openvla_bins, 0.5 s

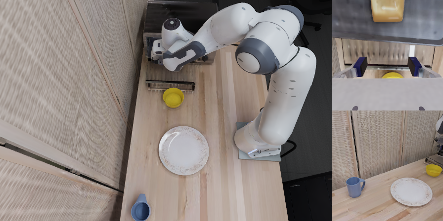R 25 -258 1154, 0 32 95, 100 2 -1, 78. Camera 1084, 0 -42 -91

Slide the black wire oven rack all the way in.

129 118 158 116 128 128 255
